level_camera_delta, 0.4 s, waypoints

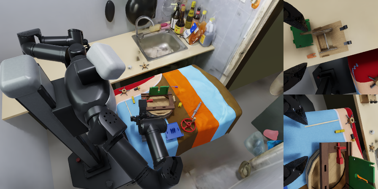R -5 1067 561, -5 81 58, 100 2 6, 92. L -432 1020 943, -1 99 -11, 10 -11 -99, 92. Camera 1146, 0 82 57, 100 0 0

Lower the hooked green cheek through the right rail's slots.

R500500500500500500501 L435543514511483516501
